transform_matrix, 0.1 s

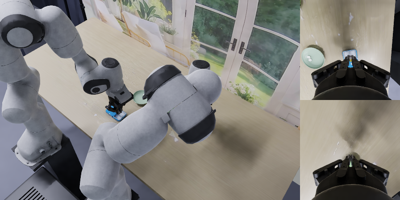R 525 -250 65, 0 0 -100, -86 -51 0, 5. L 319 47 54, 2 0 -100, -98 17 -2, 9. Camera -221 -588 1122, 50 40 -77, 62 -78 0
right matrix: 0.515 -0.857 -0.001 0.525 -0.857 -0.515 0.005 -0.250 -0.005 -0.002 -1.000 0.065; gripper: 0.005
left matrix: -0.172 -0.985 0.022 0.319 -0.985 0.172 -0.001 0.047 -0.003 -0.022 -1.000 0.054; gripper: 0.009

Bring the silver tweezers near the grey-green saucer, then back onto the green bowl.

right gripper: 0.000
left matrix: -0.086 -0.996 0.016 0.306 -0.996 0.086 -0.005 0.043 0.004 -0.017 -1.000 0.054; gripper: 0.000
